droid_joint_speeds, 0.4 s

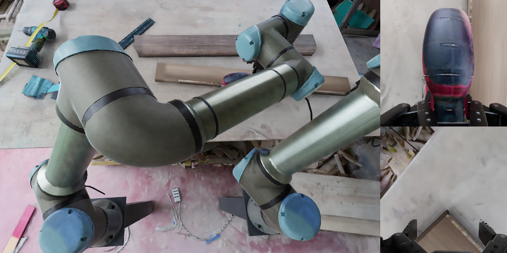R joints 33 -55 87 -123 -90 -93, 482 -795 42, 0 0 -100, -61 80 0, 88. L joints 29 -48 62 -103 -91 37, 482 -299 131, 0 1 -100, 99 -14 0, 44. Camera 70 -2 758, 35 -4 -94, -6 -100 2

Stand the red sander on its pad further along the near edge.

[0.00, 0.00, 0.00, 0.00, 0.00, 0.00, 0.00, 0.00, 0.04, 0.07, -0.11, 0.00, 0.00, 0.96]
